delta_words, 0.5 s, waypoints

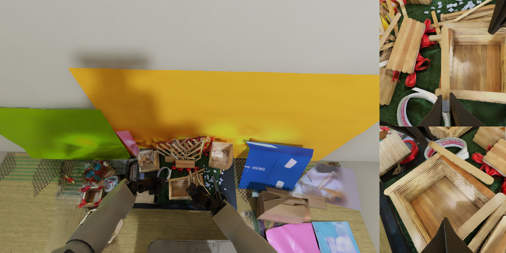R -9 1009 240, -67 55 49, 59 0 81, 0. L -123 987 286, 70 63 34, 17 31 -94, 8. Base. Camera 1083, 0 84 54, 100 0 0

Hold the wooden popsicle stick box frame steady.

R tipaway 0 L right 3 down 3 away 11 tipaway 1 cw 6 tipleft 1 close 4 B500500500
